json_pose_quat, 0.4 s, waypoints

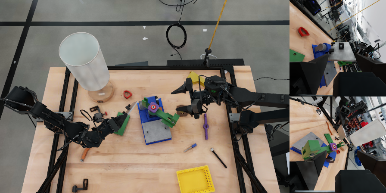R 67 -110 227, 0 92 -39, 59 31 75, 79. L 12 126 181, 67 -73 -15, -22 -38 90, 68. Camera -271 15 1049, 40 1 -92, 1 -100 -1
{"right": {"position": [0.067, -0.110, 0.227], "rotation": [0.170, -0.258, -0.792, -0.526], "gripper": 0.079}, "left": {"position": [0.012, 0.126, 0.181], "rotation": [0.544, 0.749, 0.115, 0.361], "gripper": 0.068}}

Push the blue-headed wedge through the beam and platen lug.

{"right": {"position": [0.015, -0.183, 0.223], "rotation": [0.176, -0.379, -0.815, -0.401]}, "left": {"position": [-0.038, 0.134, 0.147], "rotation": [0.466, 0.781, -0.051, 0.412], "gripper": 0.027}}
